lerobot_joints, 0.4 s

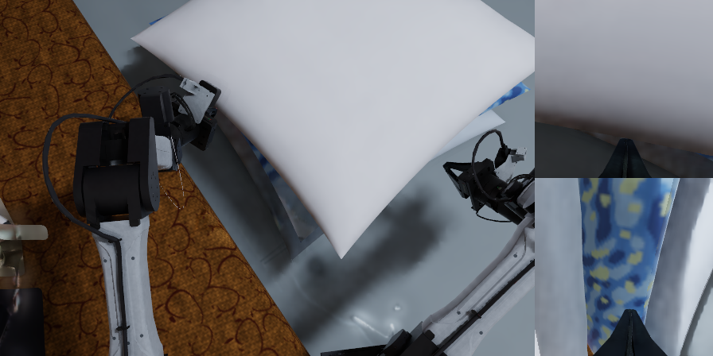R joints -51 157 78 4 -56 11, 367 -409 279, 73 41 -55, -42 -37 -83, 0. L joints -2 157 84 28 30 26, 544 76 298, 59 -52 -61, -65 -76 2, 0. Camera 57 -4 1264, 32 -2 -95, -11 -99 -2
{"right_j1.pos": -51.2, "right_j2.pos": 157.0, "right_j3.pos": 78.1, "right_j4.pos": 3.9, "right_j5.pos": -55.6, "right_j6.pos": 11.0, "right_grip.pos": 0, "left_j1.pos": -1.7, "left_j2.pos": 157.3, "left_j3.pos": 84.2, "left_j4.pos": 27.7, "left_j5.pos": 30.5, "left_j6.pos": 26.1, "left_grip.pos": 0}

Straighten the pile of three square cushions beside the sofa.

{"right_j1.pos": -51.9, "right_j2.pos": 154.6, "right_j3.pos": 74.9, "right_j4.pos": -4.9, "right_j5.pos": -54.5, "right_j6.pos": 8.0, "right_grip.pos": 0, "left_j1.pos": -4.0, "left_j2.pos": 158.5, "left_j3.pos": 90.0, "left_j4.pos": 25.8, "left_j5.pos": 29.8, "left_j6.pos": 24.2, "left_grip.pos": 0}
